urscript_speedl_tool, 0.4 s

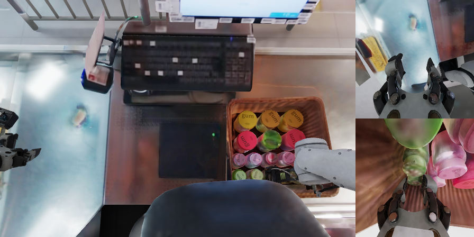R 411 871 56, 34 94 -8, -2 9 100, 37. L -410 714 118, 13 90 41, 95 0 -30, 57. Camera 964, 0 96 27, 100 0 0

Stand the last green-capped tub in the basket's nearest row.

speedl(in_tool([-0.002, 0.001, -0.001, -0.01, 0.00, -0.02]), a=5) # right
rq_move(149) # right
speedl(in_tool([0.000, 0.000, 0.000, 0.00, 0.00, 0.00]), a=5) # left
rq_move(132) # left
